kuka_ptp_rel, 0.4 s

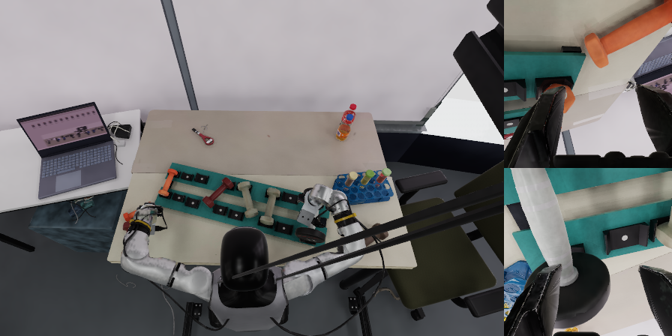R joints -62 -82 35 5 -4 -48 87, 288 -230 161, 26 3 -97, 43 89 15, 60. L joints -110 92 -125 12 75 -33 -9, 325 385 95, 52 30 -80, -7 95 30, 55. Camera -126 -12 1092, 53 -2 -85, -4 -100 -1

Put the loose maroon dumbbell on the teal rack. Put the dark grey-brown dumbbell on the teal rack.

R: PTP_REL {A1 4.65, A2 -10.14, A3 7.62, A4 15.91, A5 -4.23, A6 -11.27, A7 -8.36}
R: GRIP(60.4)
L: PTP_REL {A1 -0.86, A2 9.87, A3 -3.88, A4 8.81, A5 10.84, A6 -7.44, A7 18.98}
L: GRIP(55.2)
